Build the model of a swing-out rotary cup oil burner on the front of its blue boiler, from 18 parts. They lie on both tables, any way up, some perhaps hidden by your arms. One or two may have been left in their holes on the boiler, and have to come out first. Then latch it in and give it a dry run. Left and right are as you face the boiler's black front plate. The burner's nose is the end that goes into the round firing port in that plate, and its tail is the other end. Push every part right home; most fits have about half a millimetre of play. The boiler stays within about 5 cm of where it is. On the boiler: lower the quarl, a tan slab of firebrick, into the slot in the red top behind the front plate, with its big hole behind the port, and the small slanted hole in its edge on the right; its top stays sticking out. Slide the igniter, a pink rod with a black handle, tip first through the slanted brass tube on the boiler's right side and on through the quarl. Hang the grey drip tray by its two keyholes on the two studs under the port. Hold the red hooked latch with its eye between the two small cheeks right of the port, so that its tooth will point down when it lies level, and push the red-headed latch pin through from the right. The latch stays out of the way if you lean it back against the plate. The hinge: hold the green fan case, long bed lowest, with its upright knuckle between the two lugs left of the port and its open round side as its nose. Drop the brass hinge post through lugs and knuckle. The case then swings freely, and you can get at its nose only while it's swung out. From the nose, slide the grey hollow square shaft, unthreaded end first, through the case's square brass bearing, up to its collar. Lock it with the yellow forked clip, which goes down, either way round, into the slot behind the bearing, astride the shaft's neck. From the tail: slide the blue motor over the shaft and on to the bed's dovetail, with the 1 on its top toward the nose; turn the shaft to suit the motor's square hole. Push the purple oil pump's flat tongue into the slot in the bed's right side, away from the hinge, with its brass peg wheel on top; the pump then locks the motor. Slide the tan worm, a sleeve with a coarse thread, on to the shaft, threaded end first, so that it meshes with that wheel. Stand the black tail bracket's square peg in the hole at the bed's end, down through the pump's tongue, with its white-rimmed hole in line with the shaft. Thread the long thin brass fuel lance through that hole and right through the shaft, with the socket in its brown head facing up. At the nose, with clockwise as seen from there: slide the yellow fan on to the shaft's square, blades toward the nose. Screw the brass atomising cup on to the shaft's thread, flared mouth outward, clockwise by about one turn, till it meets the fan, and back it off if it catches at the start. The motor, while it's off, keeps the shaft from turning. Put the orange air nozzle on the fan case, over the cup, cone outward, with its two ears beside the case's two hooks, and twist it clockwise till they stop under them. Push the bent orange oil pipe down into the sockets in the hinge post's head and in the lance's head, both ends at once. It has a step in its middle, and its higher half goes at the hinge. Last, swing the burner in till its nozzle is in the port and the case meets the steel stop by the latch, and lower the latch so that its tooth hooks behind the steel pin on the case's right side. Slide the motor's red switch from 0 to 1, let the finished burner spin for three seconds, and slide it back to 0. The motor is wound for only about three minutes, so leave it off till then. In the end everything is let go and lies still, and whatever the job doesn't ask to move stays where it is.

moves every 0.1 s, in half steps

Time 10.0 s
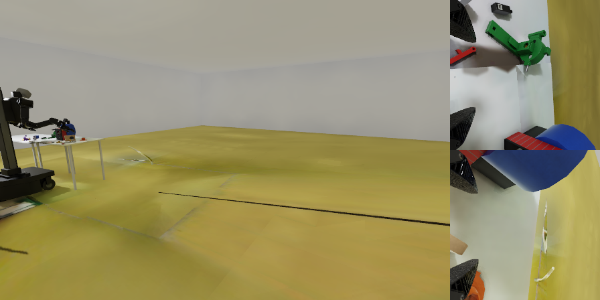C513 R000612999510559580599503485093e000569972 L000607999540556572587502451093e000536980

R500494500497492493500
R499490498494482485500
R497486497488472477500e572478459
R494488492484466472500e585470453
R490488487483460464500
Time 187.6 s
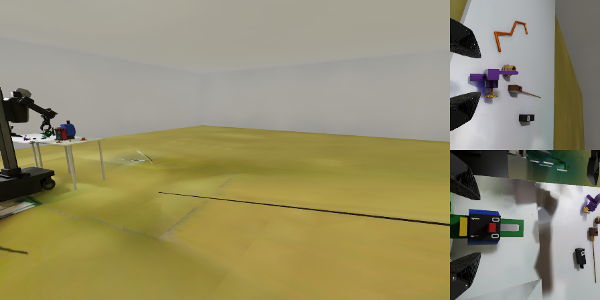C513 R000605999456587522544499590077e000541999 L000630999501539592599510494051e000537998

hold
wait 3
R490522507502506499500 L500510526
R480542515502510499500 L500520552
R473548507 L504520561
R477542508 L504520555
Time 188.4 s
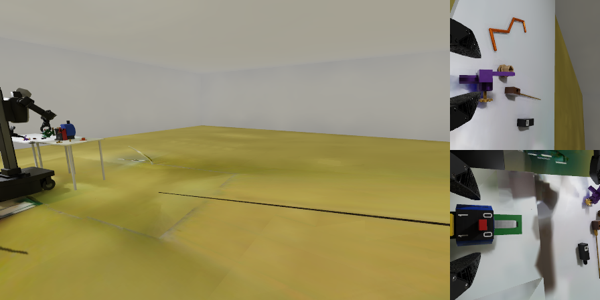C513 R000612999457587525548498588077e000545999 L000634999501539592599511494051e000541999

R484532504 L503518538
R490524502 L504512529
R492514501 L504508516
R494508500 L505504511
R496504500500500500460 L504504505499500498460
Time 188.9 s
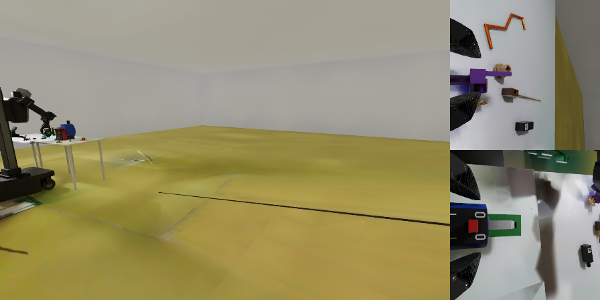C513 R000616999457587525548498588077e000546999 L000636999501539592599511494051e000544999

R497502499500500500460 L503502503499500498460
R499502498500500500460 L504502500499500498460
R500502500500500500460 L504502500499500498478
R500502500500500500460 L504502500500500500479
R500502500500500500460 L504502500500500500479
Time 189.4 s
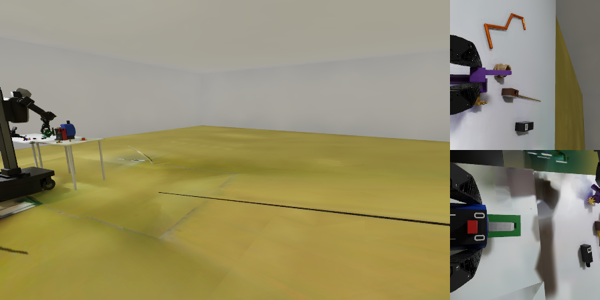C513 R000616999457587525548498588062e000546999 L000636999501539592599511495022e000544999

L504502500499500498479
L504494498
L504488498
L503470501
Re506490504 L502460504
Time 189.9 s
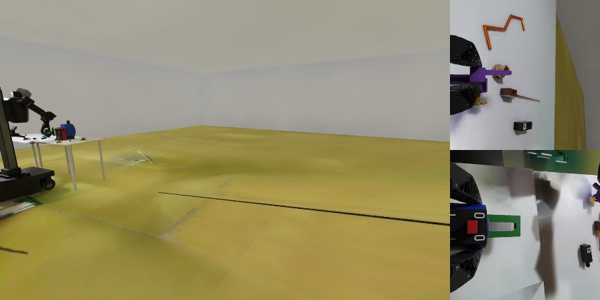C513 R000616999457587525548498588062e000546999 L000634999501540592599510495022e000542999

Re507490506 L503462503
R503500497 L503478501
L503482503
L503480503
L503478503
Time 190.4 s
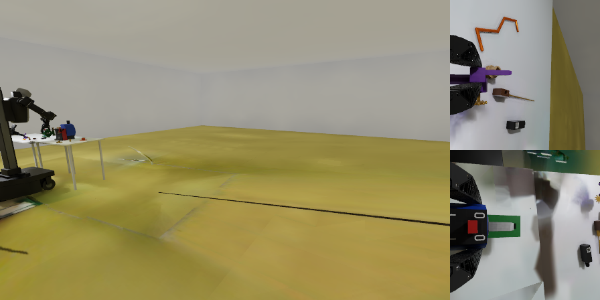C513 R000616999457587525548498588062e000545999 L000627999501540592599510495022e000536999

L503482501
L503482501
L503482503
L503484503
L503490503
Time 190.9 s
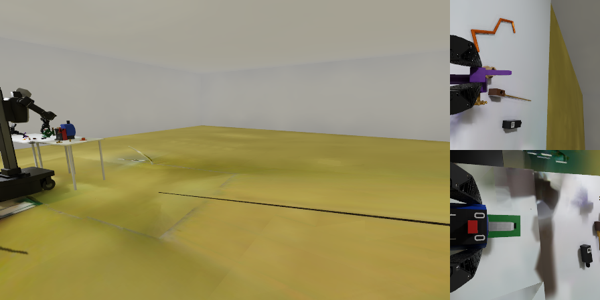C513 R000616999457587525548498588062e000545999 L000624999501540592599510494022e000533999

L503494501
L503496501
hold
L502498504
L502498504
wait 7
L518500492494506492490
L536502483489512483490
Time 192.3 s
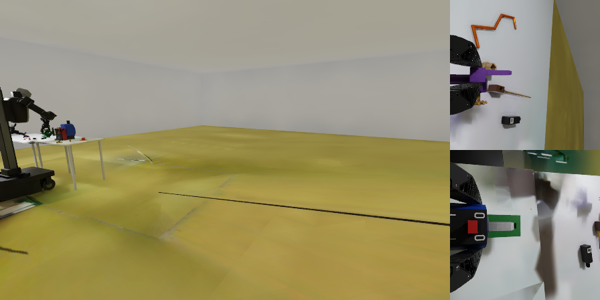C513 R000616999457587525548498588062e000545999 L000623999505542591600505492022e000531999

L556504472480516474490
L570506464475520467490
L584502458473526462490
L589504454469528459490
L593504452469528457490
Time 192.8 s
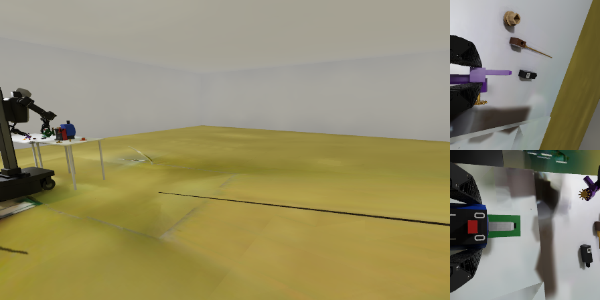C513 R000616999457587525548498588062e000545999 L000625999540554574591467475022e000522999

L594504450471528456490e488486529
L594506445471528456490e493500529
L595506447469526457490
L598508444469526459490
L600508438469526457490
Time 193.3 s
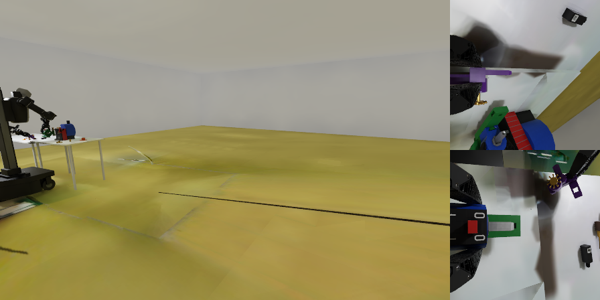C513 R000616999457587525548498588062e000545999 L000625999574548548565430470022e000522999

L599510436469526457490
L599510436471528456490
L596508444470528454490
L593510454468526455490
L579508475470524460490
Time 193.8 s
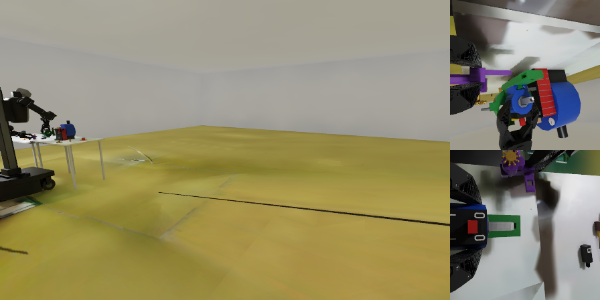C513 R000616999457587525548498588062e000545999 L000626999598516512518403486022e000541999

L567508489474522465490
L544506507481516471490e572568548
L532506515484512477490
L522506527491506489490
L522506532
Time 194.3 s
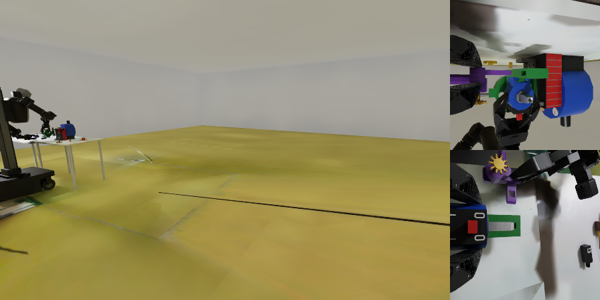C513 R000616999457587525548498588062e000545999 L000626999600497500497400499022e000555999

L511502517
L505504502
L500506496
L500504496
L500504494
L500504494
L500504494
L500504494
L500504494
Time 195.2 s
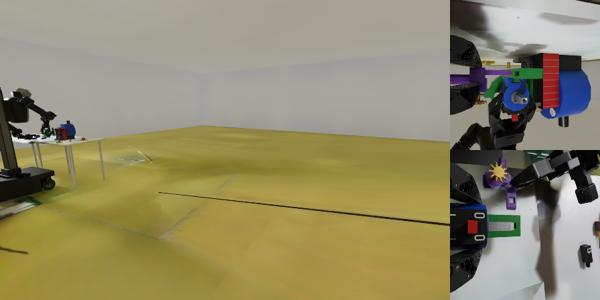C513 R000616999457587525548498588062e000545999 L000626999600497500497400498022e000555999

L500502496
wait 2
L500498500499500503490
L498496501500500506490
L503492512
L509494520
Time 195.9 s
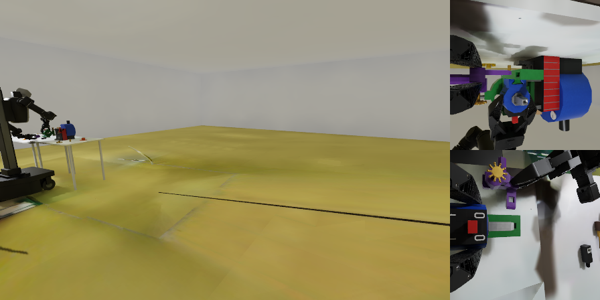C513 R000616999457587525548498588062e000545999 L000626999600500500500400499022e000554999

L510496519
L506498515
L504500509
L506500508
L506500508
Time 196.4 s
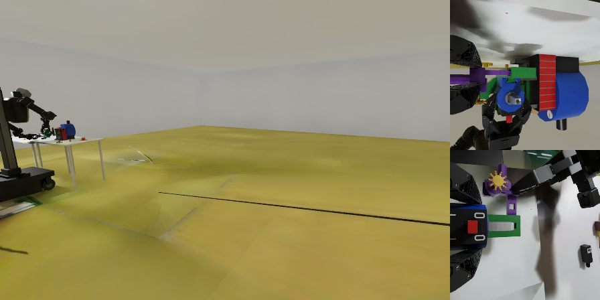C513 R000616999457587525548498588062e000545999 L000626999600500500500400499022e000555999

L506500508
L507500510
L507500510
L507500512
L505500507
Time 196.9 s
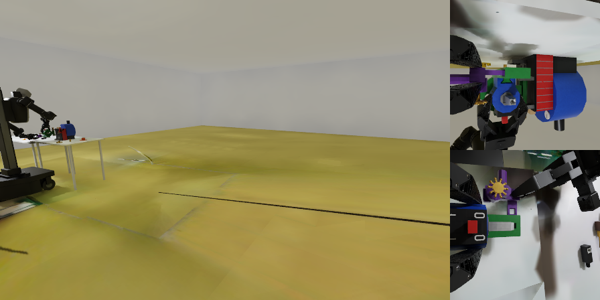C513 R000616999457587525548498588062e000545999 L000626999600500500500400499022e000556999

L503500503
hold
hold
L507500512
L513500521
L513498521
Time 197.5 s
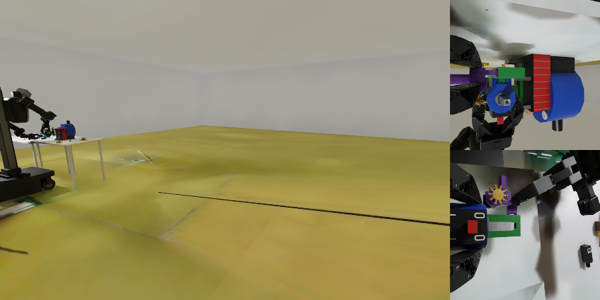C513 R000616999457587525548498588062e000545999 L000626999600500500500400499022e000556999

L510498518
L509500516
L509500516
L508500514
L511500515
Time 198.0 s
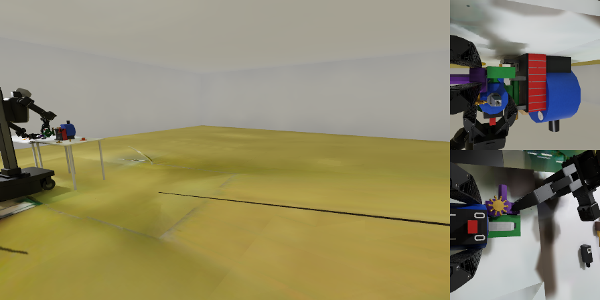C513 R000616999457587525548498588062e000545999 L000626999600500500500400499022e000557999

L506500508
L505500507
L505500507
L505500507
L505500507
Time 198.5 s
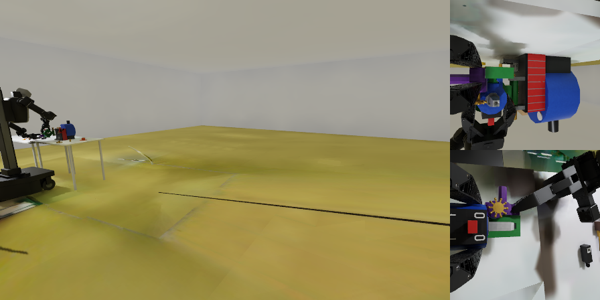C513 R000616999457587525548498588062e000545999 L000626999600500500500400499022e000557999

L504500505
L504500505
L504500505
L504500505
L504500505
L504500505
L504500505
L504500505
L504500505
L504500505
L504500505
L503500501
L500500500
L500500500500500500514
L500500500500500500512
L501500502500500500510
hold
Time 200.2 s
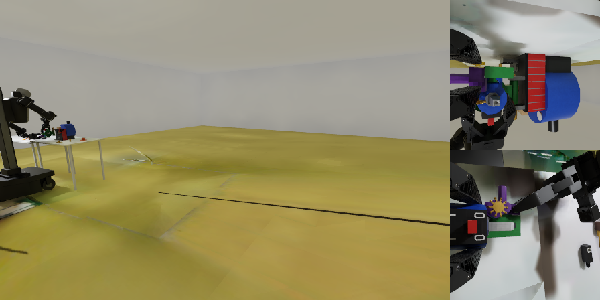C513 R000616999457587525548498588062e000545999 L000625999600499500499400499032e000557999

hold
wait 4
L478500499
L456500499
L442506501
L441506499
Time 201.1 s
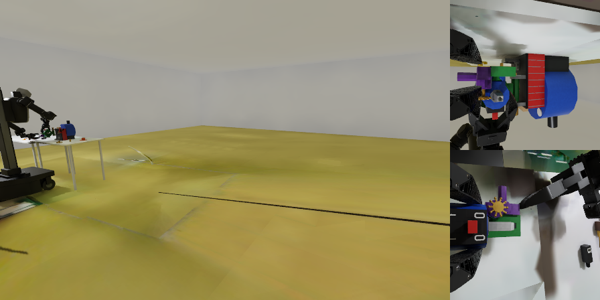C513 R000616999457587525548498588062e000545999 L000625999600499500499400499033e000555999

L446506501506514515500
L450508504514526529500
L446498525524534536519
L439498530525540539519
L434496543526542541514
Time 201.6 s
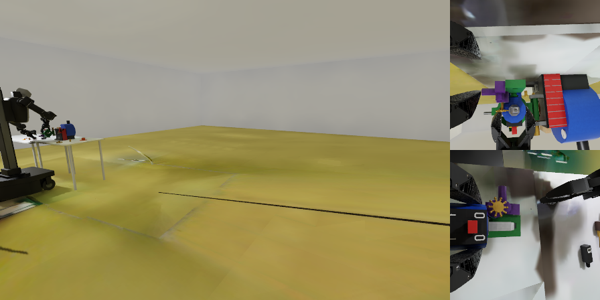C513 R000616999457587525548498588062e000545999 L000628999592529475525405481049e000544999

L434496550526542541505
L432496555526542541500
L433496557525542539500
L435496556525542539500
L436496555525542539500
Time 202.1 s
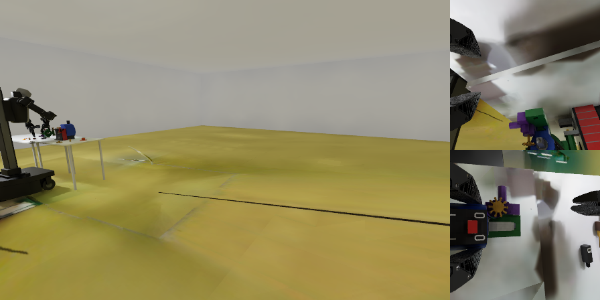C513 R000616999457587525548498588062e000545999 L000629999559568456544427447051e000533999

L436496553523542540500
L436496553523542540500
L435498551523542540500
L433498548523542540500
L434500545523542540500
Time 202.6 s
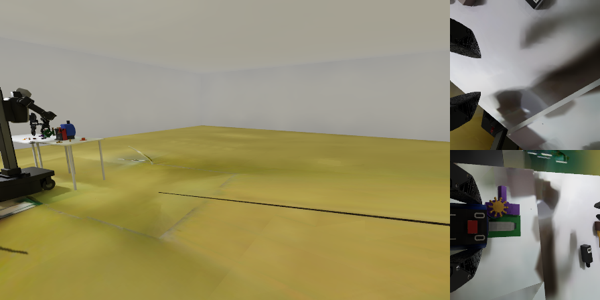C513 R000616999457587525548498588062e000545999 L000629999511591461540460418051e000528999

L435500542523542540500
L435500541523542540500
L435500541522542541500
L439502536520538537500
L448502531518536533500e503510497
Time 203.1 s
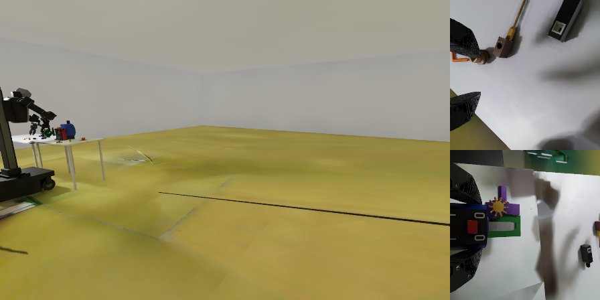C513 R000616999457587525548498588062e000545999 L000628999466593486516491402051e000526999

L456502523514528529500
L466506512509522522500
L476506510506516515500
L486502508504512509500
L495500504502506506500
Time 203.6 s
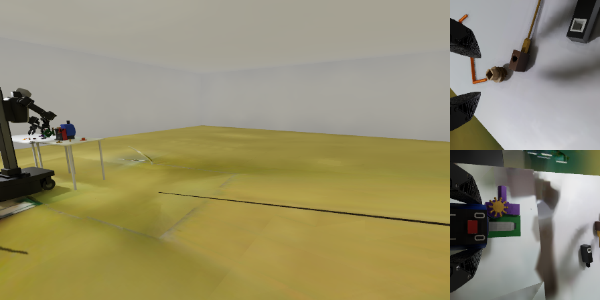C513 R000616999457587525548498588062e000545999 L000629999450587499501500400051e000528999

hold
hold
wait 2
L487524501
L474546500
L467552494
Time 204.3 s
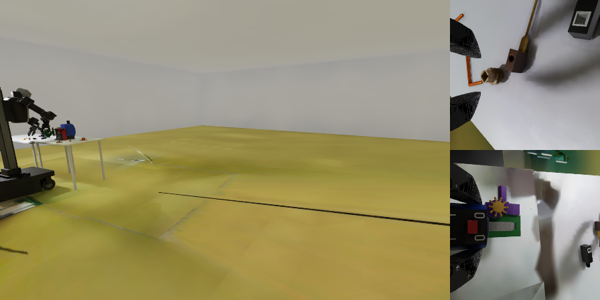C513 R000616999457587525548498588062e000545999 L000633999450587500500500400051e000530999

L470548495
L479536496
L483524496
L490514498
L493510499
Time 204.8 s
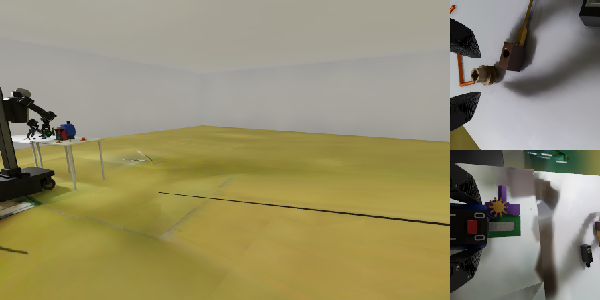C513 R000616999457587525548498588062e000545999 L000641999450586500500500400051e000533999

L497506499499500498460
L499504498499500498460
L497500499500498500460
L497500499500498500477
L499502498500500500479
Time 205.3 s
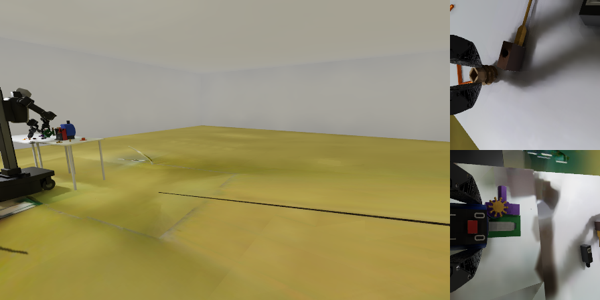C513 R000616999457587525548498588062e000545999 L000641999450587500500500400023e000533999

L499502498500500500479
L497500499500500500479
L497494499
L499488498
L498470501
L498458501
L499452503
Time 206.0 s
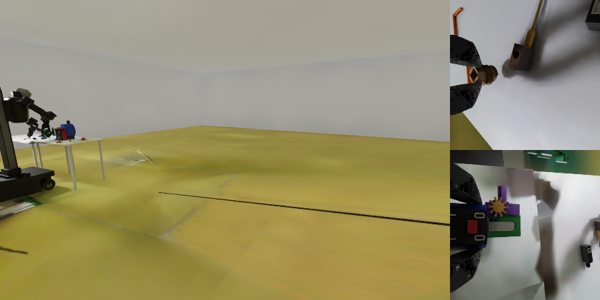C513 R000616999457587525548498588062e000545999 L000636999450587499501500400023e000530999

L501454502
L499472503
L498492501
hold
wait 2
L518490492494498492490
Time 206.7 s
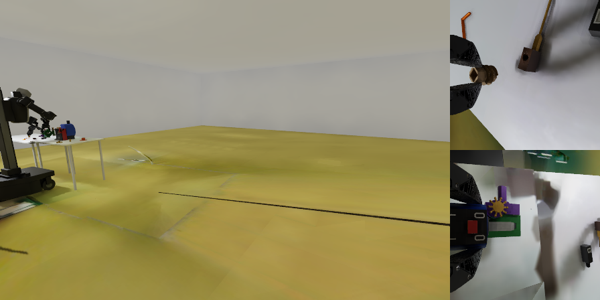C513 R000616999457587525548498588062e000545999 L000630999451587499501499400023e000526999

L539480484489496483490
L566466481482496473490
L582460474477496466490
L597456472475494461490
L608454467471492458490
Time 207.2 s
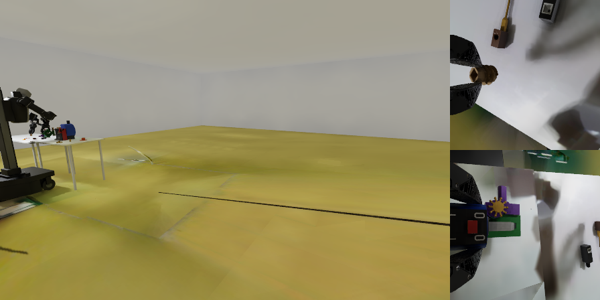C513 R000616999457587525548498588062e000545999 L000623999477594476502476403023e000521999

L612458468470492454490
L612462468470494454490
L610470469471492456490
L615476464470492454490
L614484462468492455490
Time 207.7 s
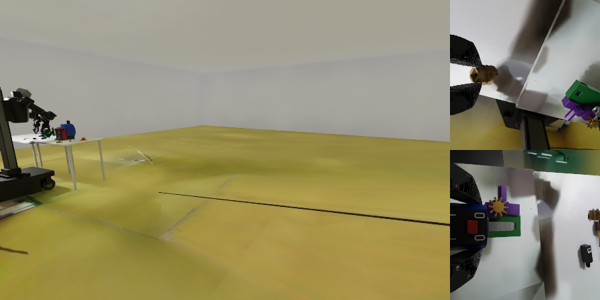C513 R000616999457587525548498588062e000545999 L000615999515586452493452412023e000522999

L614490462468492455490
L615496460466492456490
L613500459466492456490
L603504461469492459490
L593504463470492460490
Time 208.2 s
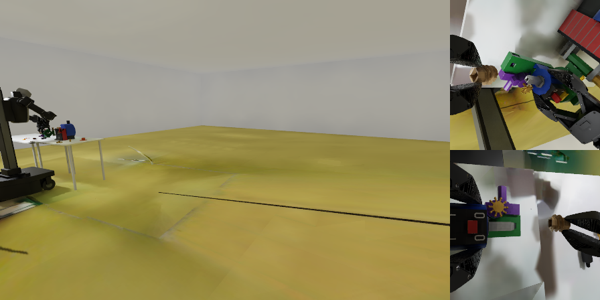C513 R000616999457587525548498588062e000545999 L000613999550552430472433431023e000535999

L573504471475492467490
L555506477478494474490
L540504481487496486490
L536504483
L520498491
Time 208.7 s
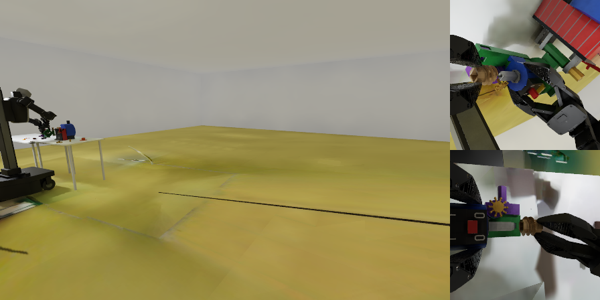C513 R000616999457587525548498588062e000545999 L000614999559535427464430438023e000542999

L507496497
hold
hold
L501498502505498496490
L501498502508498492490
L507498495
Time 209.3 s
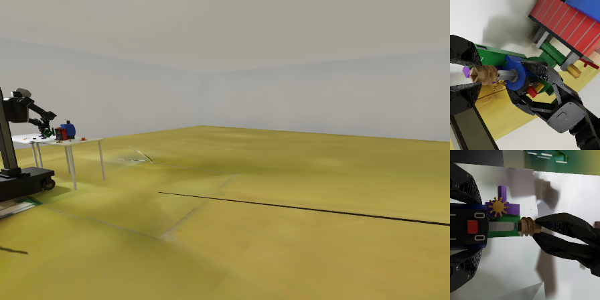C513 R000616999457587525548498588062e000545999 L000613999560535428463433436023e000542999

L518498490
L518498490
L510498493
L509500496e499490507
L509500496e499490509
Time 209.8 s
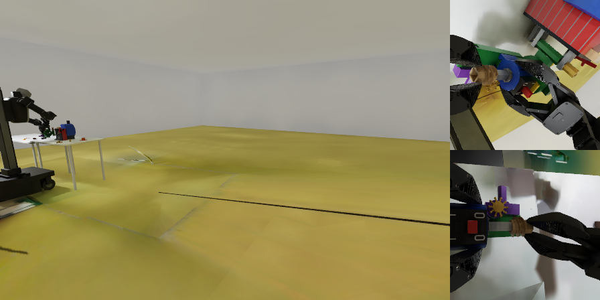C513 R000616999457587525548498588062e000545999 L000613999561535428462433436023e000542999

L503502497
L506500498
L507498497
L509498496
L509498496
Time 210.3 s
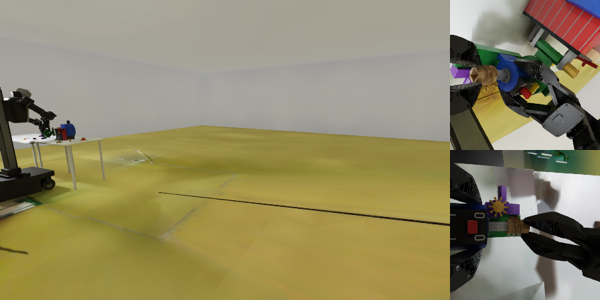C513 R000616999457587525548498588062e000545999 L000613999560535428462433435023e000541999

L509498496
L507500497
L507500497
L506500498
L504498498e500492506
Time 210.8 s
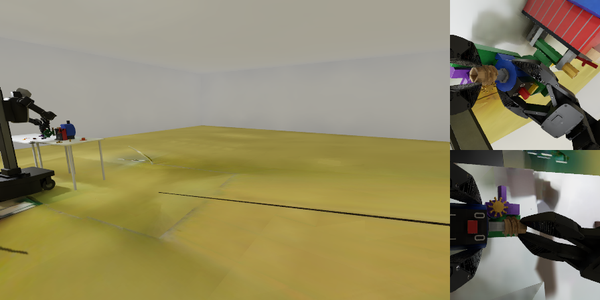C513 R000616999457587525548498588062e000545999 L000613999560535428462433436023e000541999

Le500492506
hold
hold
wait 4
L508500494500500500508
L518500490
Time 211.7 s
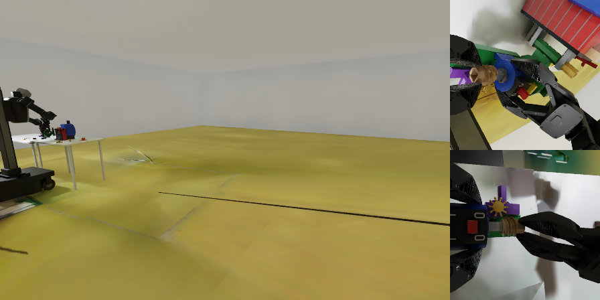C513 R000616999457587525548498588062e000545999 L000613999560536429463434435023e000540999

L519500490
L518500490
L510500493
L510500493
L514500492
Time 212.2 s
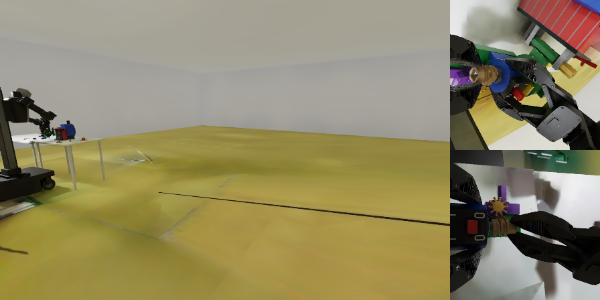C513 R000616999457587525548498588062e000545999 L000613999560536428462434435023e000541999

L516500491
L512500493
L507500495
L507498495
L507500495
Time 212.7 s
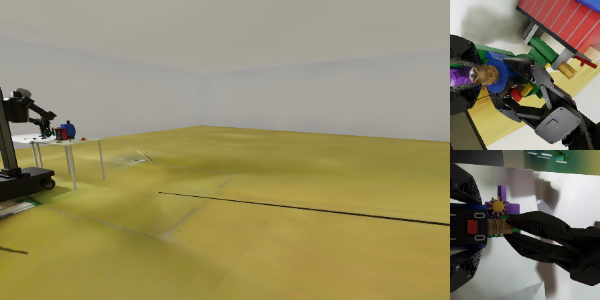C513 R000616999457587525548498588062e000545999 L000613999560536429463433435023e000541999

L507500495
L507500497
L507500497
L507500495
L507500495
L507500497
L507500497
L507500495
L507498495
L507498495
L507500495
L507500497
L504498498500500500490
L502498499
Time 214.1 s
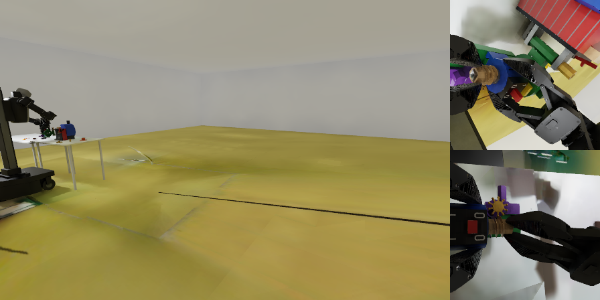C513 R000616999457587525548498588062e000545999 L000613999560536429463433435023e000541999

L502498499500500500520
L502500499500500500520
L503500501500500500516
L501500502500500500506
hold
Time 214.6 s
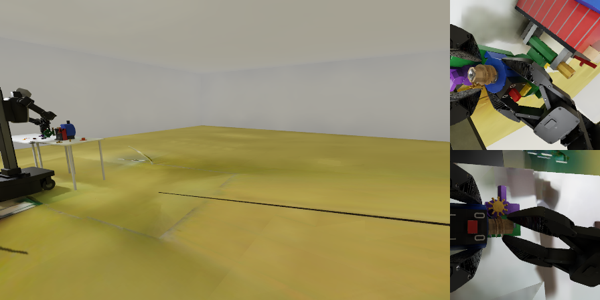C513 R000616999457587525548498588062e000545999 L000613999560536429463434435041e000540999

hold
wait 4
L485492517
L469482535
L469486539517512499500
L475492532532524499500
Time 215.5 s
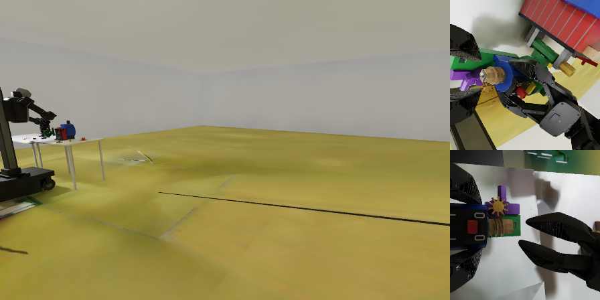C513 R000616999457587525548498588062e000545999 L000611999556542428459439433041e000538999

L473494529541534500500
L464502533546540500500
L454510541548542499509
L448518546548542501509
L437526552548540501507
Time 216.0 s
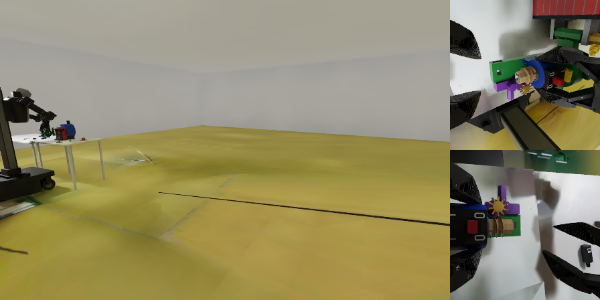C513 R000616999457587525548498588062e000545999 L000614999530572437433468433049e000532999

L435528556548542499500
L427532559548540501500
L424534562548540501500
L422534561546540500500
L421534564546540500500
